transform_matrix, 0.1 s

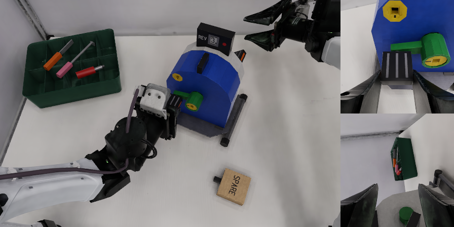R 576 -170 189, 60 76 -24, -12 -21 -97, 59. L 332 51 155, 91 -39 -14, -39 -92 3, 40. Camera -3 6 703, 50 7 -86, 4 -100 -5
right matrix: 0.791 -0.122 0.599 0.576 -0.610 -0.209 0.764 -0.170 0.032 -0.970 -0.240 0.189; gripper: 0.059
left matrix: 0.142 -0.390 0.910 0.332 -0.030 -0.920 -0.390 0.051 0.989 0.028 -0.142 0.155; gripper: 0.040

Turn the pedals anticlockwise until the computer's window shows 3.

right matrix: 0.791 -0.123 0.599 0.576 -0.611 -0.209 0.764 -0.170 0.032 -0.970 -0.240 0.189; gripper: 0.060
left matrix: 0.135 -0.406 0.904 0.330 -0.056 -0.914 -0.402 0.045 0.989 0.004 -0.146 0.134; gripper: 0.000
